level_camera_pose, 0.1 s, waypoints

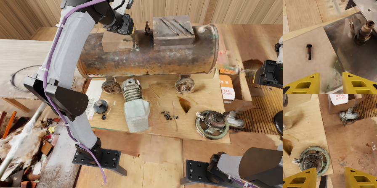R 375 397 294, 16 90 41, 94 -1 -34, 29. L -85 331 540, 28 71 65, 91 2 -41, 22. Camera 694, -6 83 55, 100 7 0
R594599323516590541594499466029 L479583385528571565591502459022

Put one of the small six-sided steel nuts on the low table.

R594599323515590542594499467029 L484585373533575558584505446023
